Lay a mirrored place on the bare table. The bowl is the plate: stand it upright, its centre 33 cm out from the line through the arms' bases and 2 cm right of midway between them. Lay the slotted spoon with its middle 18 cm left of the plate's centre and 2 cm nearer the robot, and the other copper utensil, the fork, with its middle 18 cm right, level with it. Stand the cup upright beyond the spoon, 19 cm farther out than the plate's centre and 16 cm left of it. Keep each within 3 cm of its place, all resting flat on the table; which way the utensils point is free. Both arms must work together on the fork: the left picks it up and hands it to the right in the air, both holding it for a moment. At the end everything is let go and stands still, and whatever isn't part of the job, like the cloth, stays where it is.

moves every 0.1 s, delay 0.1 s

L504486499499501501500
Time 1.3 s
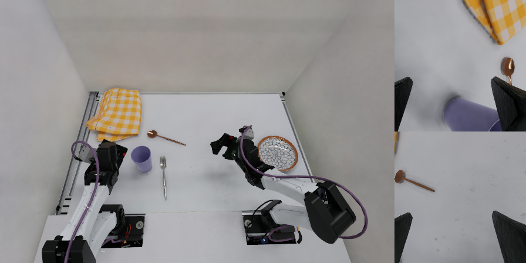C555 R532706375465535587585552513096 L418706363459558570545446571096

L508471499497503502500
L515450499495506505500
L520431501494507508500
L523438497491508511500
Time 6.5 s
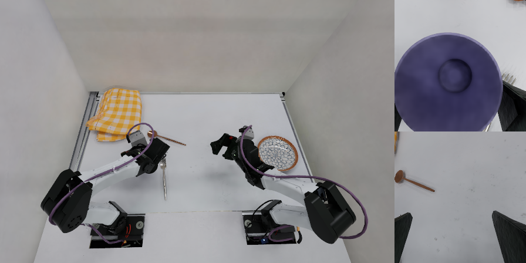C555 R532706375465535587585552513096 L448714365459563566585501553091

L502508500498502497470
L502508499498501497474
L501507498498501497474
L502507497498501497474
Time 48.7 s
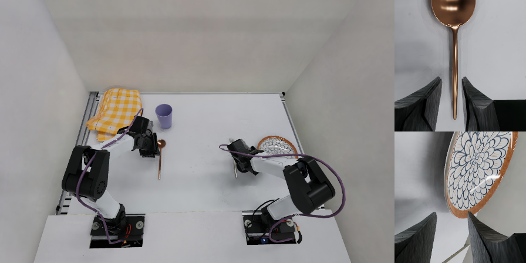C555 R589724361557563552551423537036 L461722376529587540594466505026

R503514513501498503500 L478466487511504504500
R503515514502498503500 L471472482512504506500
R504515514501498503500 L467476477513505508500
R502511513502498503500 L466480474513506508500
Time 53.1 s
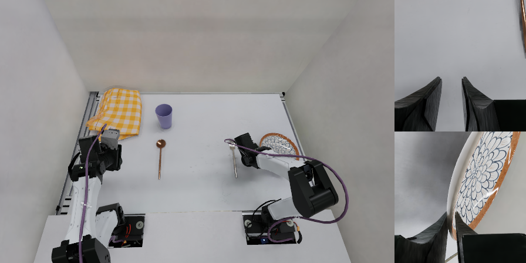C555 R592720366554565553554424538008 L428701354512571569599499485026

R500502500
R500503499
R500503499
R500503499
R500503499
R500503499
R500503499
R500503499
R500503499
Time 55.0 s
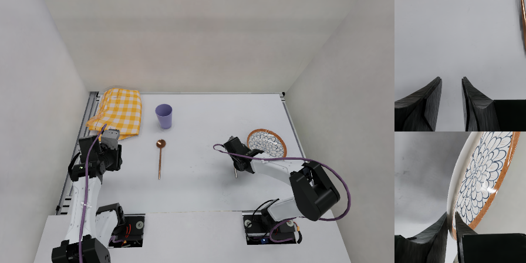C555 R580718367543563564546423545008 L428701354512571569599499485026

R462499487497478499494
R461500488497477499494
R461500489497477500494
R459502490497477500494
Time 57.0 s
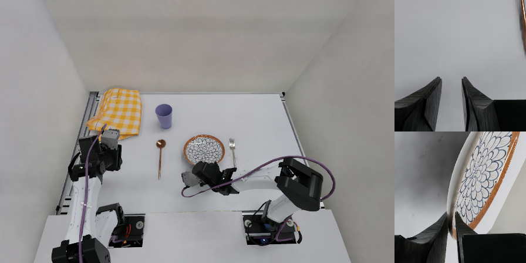C555 R525722361473567569476426563008 L428701354512571569599499485026

R476502499499492509494
R477503498499493509494
R479503498499494509494
R482504497499494508494
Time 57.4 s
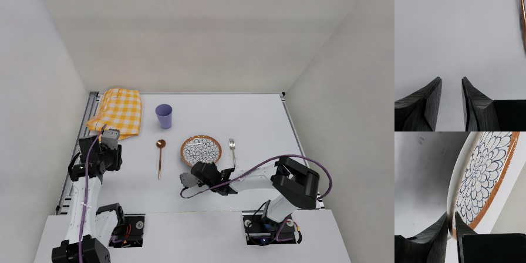C555 R522723362471567568475426562008 L428701354512571569599499485026

R484505497499495508494
R485504496498495508494
R487504495498495507494
R488503495498495507494
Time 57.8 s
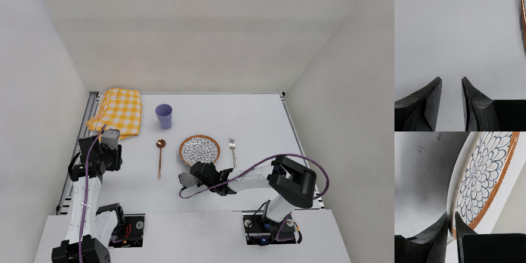C555 R521724362469566569476425561008 L428701354512571569599499485026

R489503495498495507494
R489503494498495507494
R490504494498495506494
R490503495498496505494
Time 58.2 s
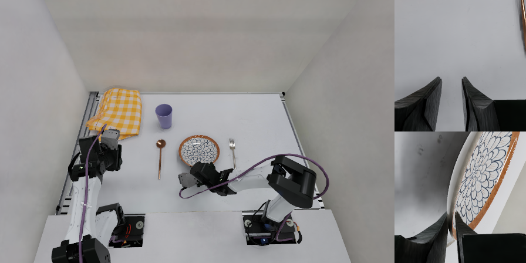C555 R521725362468566568476425561008 L428701354512571569599499485026

R491499497499497505494
R493499498499497504494
R497499499
hold
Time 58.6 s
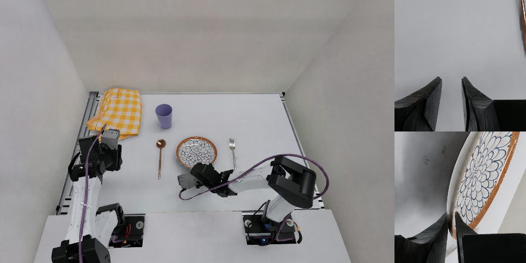C555 R518726361463565566477425562008 L428701354512571569599499485026

hold
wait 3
R501505500
R501510500
R501515500
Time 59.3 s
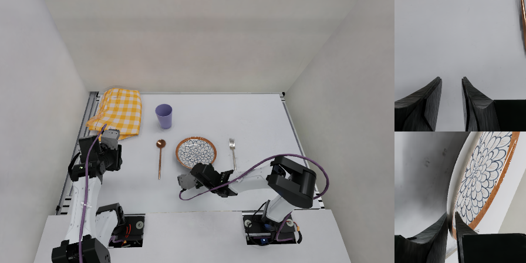C555 R518726361462565566477424561008 L428701354512571569599499485026

R501518500
R501519500
R503520499498501497494
R504519498497501496530
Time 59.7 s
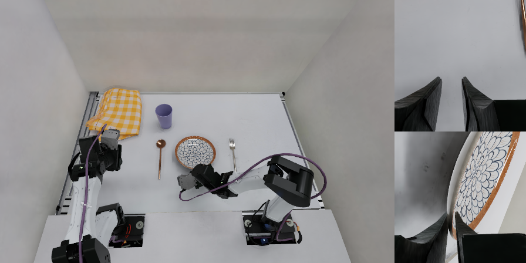C555 R517727362460562568479422559008 L428701354512571569599499485026

R505518497496501496530
R507517496496501496526
R508517495495501495500
R510519494495501494500
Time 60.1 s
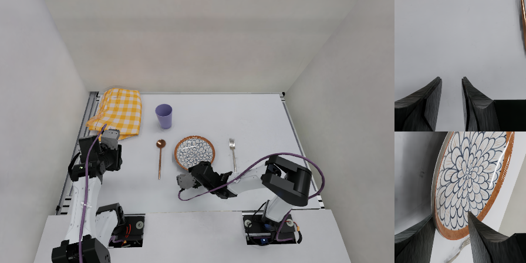C555 R516727363459560568481421558037 L428701354512571569599499485026

R510520494495501494500
R510519494495501494500
R509516495495501495500
R507511496496501496500
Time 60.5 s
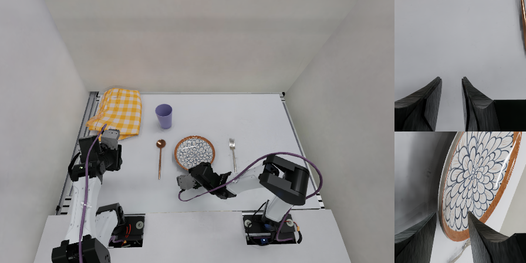C555 R516728362460561568480422559037 L428701354512571569599499485026

R507500493497500497500
R507492489
R508484487
R509477484
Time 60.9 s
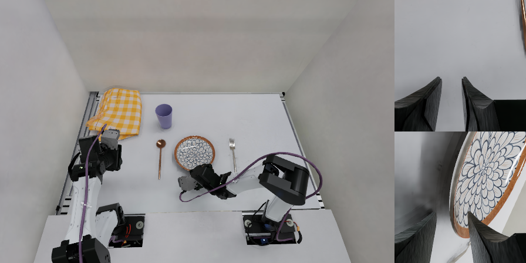C555 R519730361463565566477425562037 L428701354512571569599499485026

R510469482500500501500
R513466480
R525470486496508501500
R534474492492515502500
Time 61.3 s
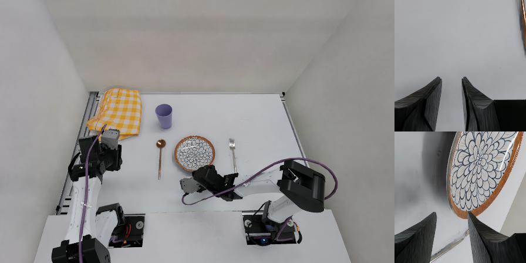C555 R521723355461566565478425563037 L428701354512571569599499485026

R540481499488520503500
R540482503486523505500
R538481505486524508500
R535482504486523510500
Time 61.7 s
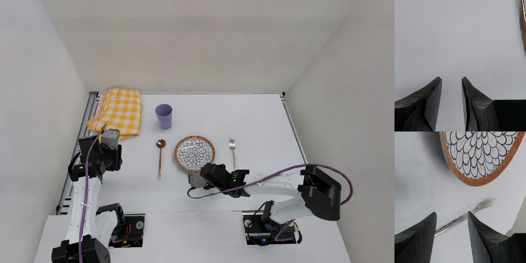C555 R533719354472572563491433573037 L428701354512571569599499485026

R533482503487522512500
R532482502487522514500
R530482502489521515500
R528481502490521517500
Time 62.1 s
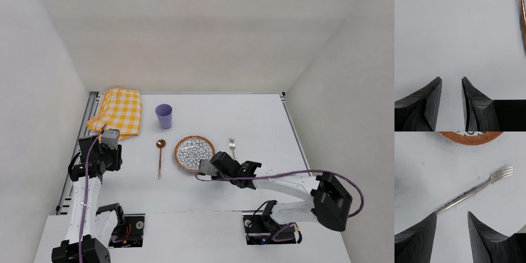C555 R546717355481579559516443581037 L428701354512571569599499485026

R526481503492521517500
R525480503493521518500
R524479504495520519500
R522479504496519518500
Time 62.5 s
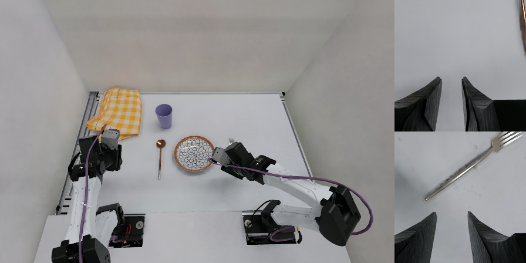C555 R555716355484582556539453579037 L428701354512571569599499485026

R513481504498513515500
R509482504499511513500
R506483504500509512500
R508482505502509511500
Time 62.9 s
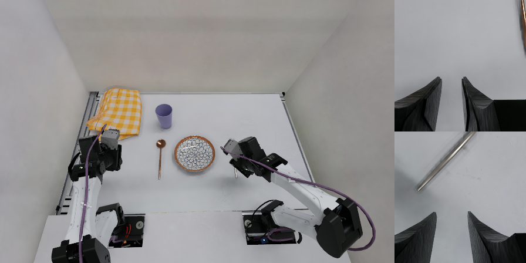C555 R563715354485583554561465571037 L428701354512571569599499485026

R505481506503507510500
R503481507504505509500
R503483506503505508500
R504483507503505508500
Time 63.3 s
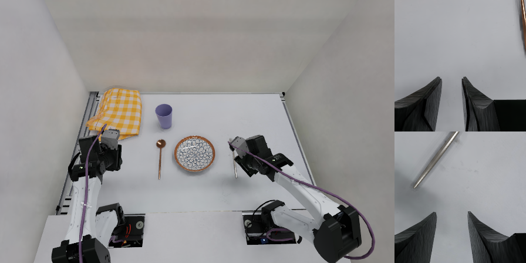C555 R566714354485583554570470565037 L428701354512571569599499485026

R503483507504505507500
R502482507504504507500
R501482507505503506500
R500483507505502505500
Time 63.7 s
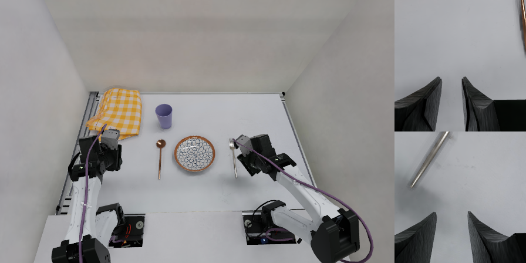C555 R568714354485583554575474561037 L428701354512571569599499485026

R498483507505501504500
R497484506505499504500
R497484506504499503500
R497484506505499503500
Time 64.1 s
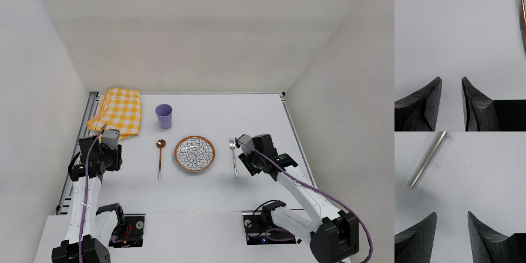C555 R569713354484582555577475559037 L428701354512571569599499485026

R497485506505499502500
R497486507505499502500
R498490505503499501500
R499495503
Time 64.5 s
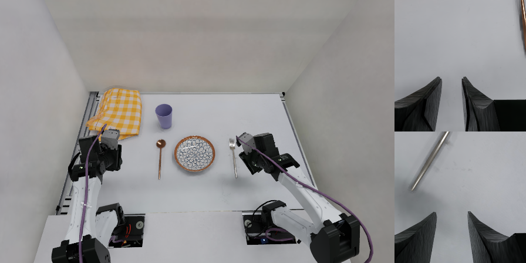C555 R568710355482580557577475559037 L428701354512571569599499485026

hold
hold
hold
hold
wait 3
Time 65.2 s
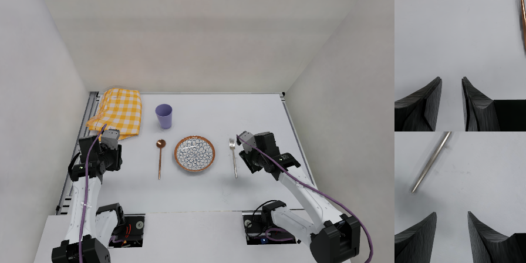C555 R568709356482579558577475559037 L428701354512571569599499485026

hold
hold
hold
hold
